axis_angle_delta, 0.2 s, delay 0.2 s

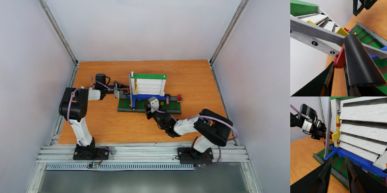R 271 -21 137, 83 52 -20, 53 -85 1, 31. L 387 102 125, 20 -96 -20, -63 3 -77, 21. Camera -173 -9 944, 52 0 -85, 0 -100 0

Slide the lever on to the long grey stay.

right position: 0.0 0.0 0.0; gripper: 3.1
left position: 0.0 -3.1 0.2; rotation: -0.08 -0.99 0.14 3.3; gripper: 0.9
